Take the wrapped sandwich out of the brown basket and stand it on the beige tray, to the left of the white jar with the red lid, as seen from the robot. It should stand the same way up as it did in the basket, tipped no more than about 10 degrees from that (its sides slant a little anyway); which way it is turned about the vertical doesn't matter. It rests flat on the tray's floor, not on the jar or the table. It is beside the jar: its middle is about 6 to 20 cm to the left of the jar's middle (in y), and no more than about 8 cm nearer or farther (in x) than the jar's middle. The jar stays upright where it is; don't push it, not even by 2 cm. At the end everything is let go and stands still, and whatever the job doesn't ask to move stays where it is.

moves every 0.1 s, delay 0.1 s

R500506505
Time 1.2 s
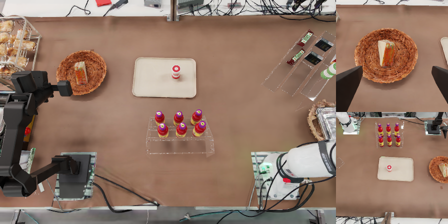C572 R378693351501564577600499500085

R500512510499499501500
R500524522497496503500
R501532530496494505500
R501539535495492507500
R501540536494491507500
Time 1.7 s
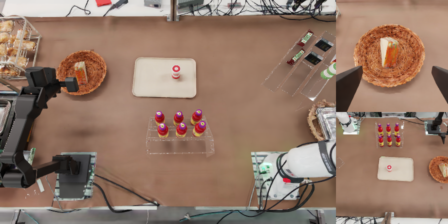C572 R378704360494568573600504505085

R500540537494491507500
R501540537495491507500
R501536533496493506500
R500532530497494505500
R500519521498496503500
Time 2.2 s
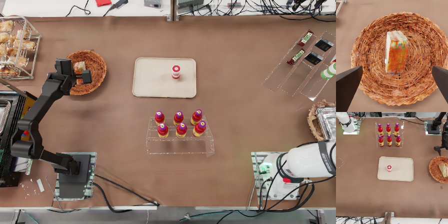C572 R379726378475573564597517518085

R501512513
R501504506
R500501502
hold
hold
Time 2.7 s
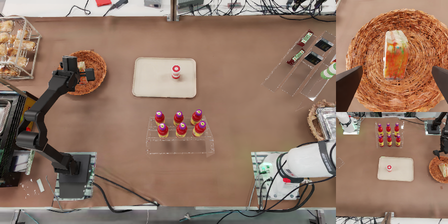C572 R379729381472573562596520520085

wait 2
R498506505
R495513510
R492524518500502500500
R490529522
R489531525500502500500
R489530525500502500500
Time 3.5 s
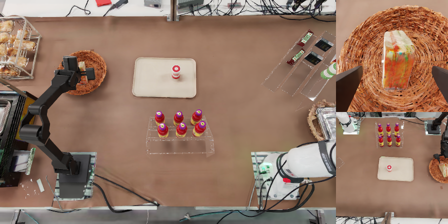C572 R374741389474573563596519518085

R491525523500501500495
R493521520500501500495
R495512514501500500492
R497508509501500500492
R498503504500500500492
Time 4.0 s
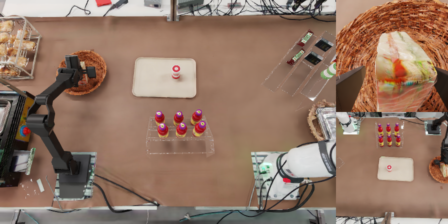C572 R371750398475573563597519517065

R500500502500500500492
R500499500500500501492
R500500500500500500492
R500500501500500500492
R500500501500500500492
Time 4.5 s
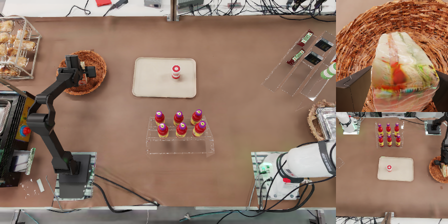C572 R371750398475573563597519517053

R501499500500500500492
R500499500500500500495
R500500500500500500495
R500500500500500500492
R500500500500500500492
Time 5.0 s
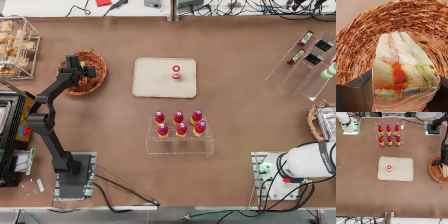C572 R371750398475573563597519517041

R500500500500500500492
R500500500500500500492
R500500500500500500495
R500493499500500500495
R501486498500500500506
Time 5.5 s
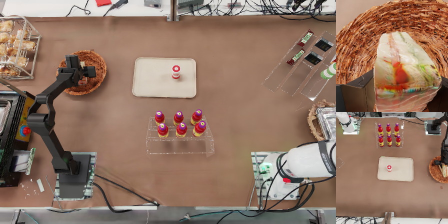C572 R371750398475573563597519517040

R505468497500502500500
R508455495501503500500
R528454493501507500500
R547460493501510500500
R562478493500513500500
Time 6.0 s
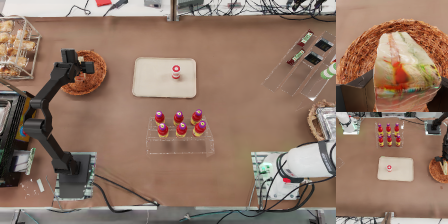C572 R382732396480573565598519508040

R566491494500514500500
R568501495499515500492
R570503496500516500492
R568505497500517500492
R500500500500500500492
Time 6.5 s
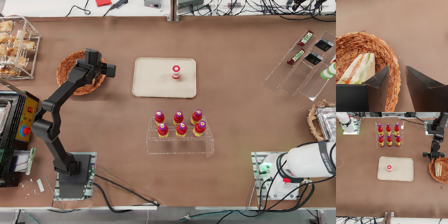C572 R412730393496573568597519485022

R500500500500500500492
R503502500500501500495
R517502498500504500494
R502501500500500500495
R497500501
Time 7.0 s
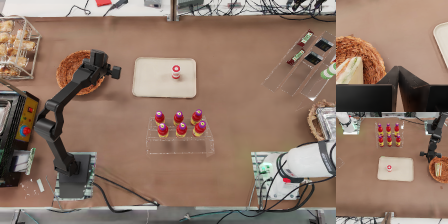C572 R415730393498573568597519482000

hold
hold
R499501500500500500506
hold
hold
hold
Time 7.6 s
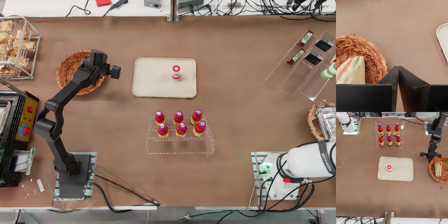C572 R415731393498573568597519482000

hold
R492497495500500500540
R484494490500499500540
R464491480500497500540
R451491472500495501540
R448497470500495501539
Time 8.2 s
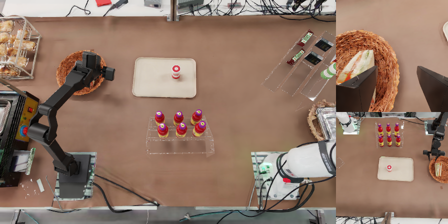C572 R403727386496573568597519486063

R452501473500496500524
R467504482
R480503489500499500500
R493502495
R498500498
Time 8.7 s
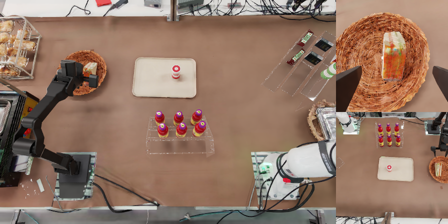C572 R388728377493573568598519490087

hold
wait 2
R498506506
R497514510
R496524518500502500500
R495530524
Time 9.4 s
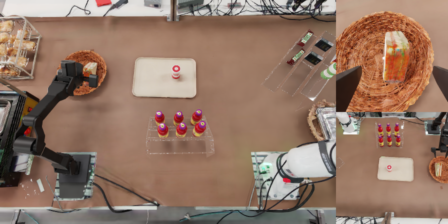C572 R387732380493573568598519490087

R496533528500503500500
R497530528
R498525525500501500495
R499522521500501500495
R499515514500500500492
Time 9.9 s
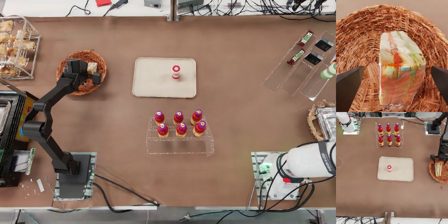C572 R385748393495573568597519487079

R500509509500500500492
R500504504500500500495
R501501502500501500492
R500501500500500500492
R500499501500500500492
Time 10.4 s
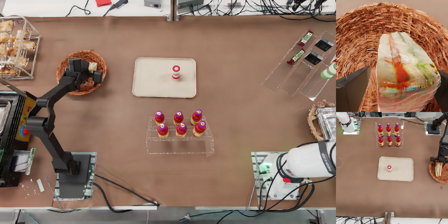C572 R385750396495573568597519487055

R500500500500500500492
R500500500500500500492
R500501500500500500492
R500500500500500500492
R500501500500500500492
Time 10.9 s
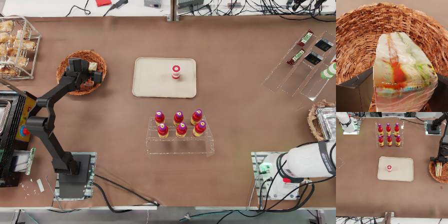C572 R385750396495573568597519487041

R500500500500500500492
R500500500500500500495
R501493499500500500492
R501486498500500500495
R505469497500501500495
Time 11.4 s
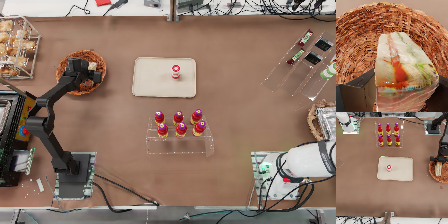C572 R385748395495574567597519486040

R508454496501502500506
R528453494501505500500
R547461493500508500500
R562479493500510500500
R566492495500510500500
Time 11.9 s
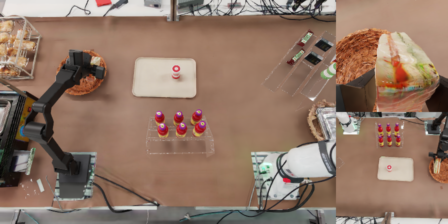C572 R402729392502573568595519477040

R568503497500511500500
R570505498500511500500
R568508500500511500500
R568510501501512500500
R567512502501512500500
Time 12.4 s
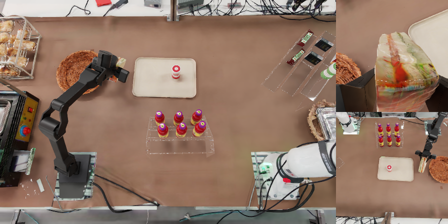C572 R436733392515574566589519459040

R567513502500511499500
R566514502500510499500
R565516502500509500500
R555520502500507500500
R545522502500505500500
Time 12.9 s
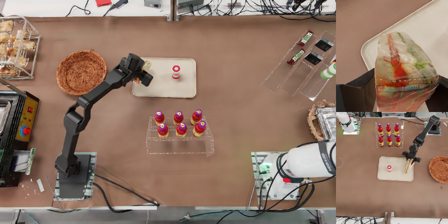C572 R465741392525574563581519445040

R529524501
R519523500
R509517500
R504511501
R501504501
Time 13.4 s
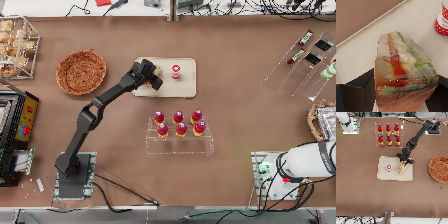C572 R476753392527574561580519442040

hold
hold
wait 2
R501501499
R500503499
R499504500
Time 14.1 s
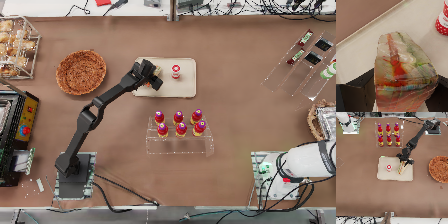C572 R476753392527574562580519442040

R500504500
R500503500
R499505500
R499506500
R500500500
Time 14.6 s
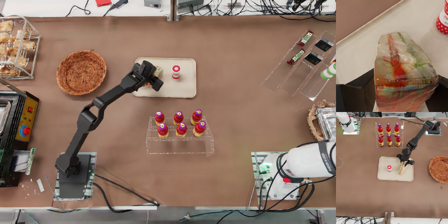C572 R476754393527573562580519443040

R500500500
hold
hold
hold
R500502500500500500521
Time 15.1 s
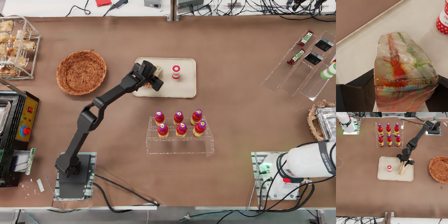C572 R476754393527574562580519443040

R500501500500500500521
R500500500500500500512
hold
hold
hold
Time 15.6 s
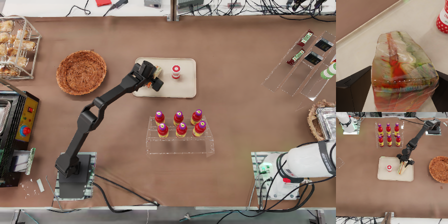C572 R476755392527574562580519443059

hold
hold
R498494494500500500527
R495488489500500500527
R490474479500500500515
R486462471
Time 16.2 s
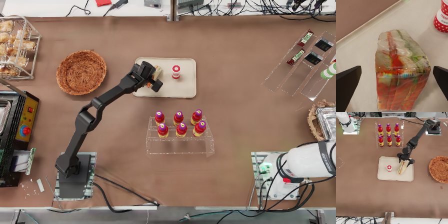C572 R474750388527574562580519442088

R485458466
R485459466
R488470476
R492481484
R496492493
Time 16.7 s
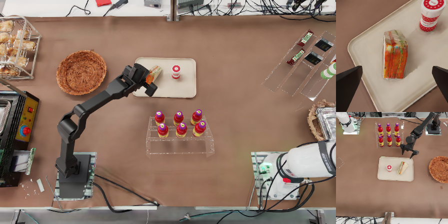C572 R469733375528573562579519442086

R498498498
R500500500
hold
hold
hold
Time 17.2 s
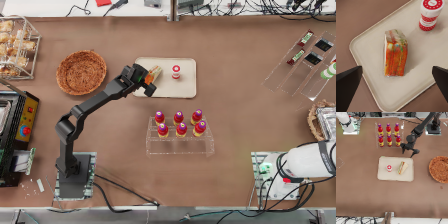C572 R468732374527574562580519442086

hold
hold
hold
hold
hold
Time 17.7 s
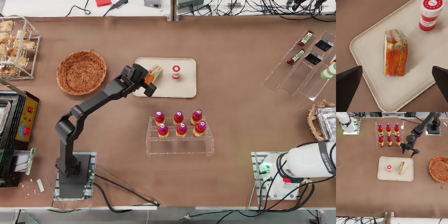C572 R468732374527574562580519442086

hold
hold
hold
hold
hold
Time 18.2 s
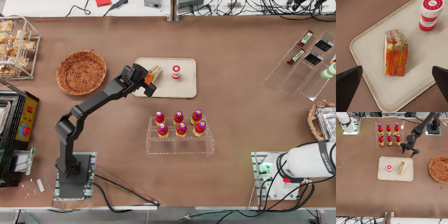C572 R468732374527574562580519442086

done
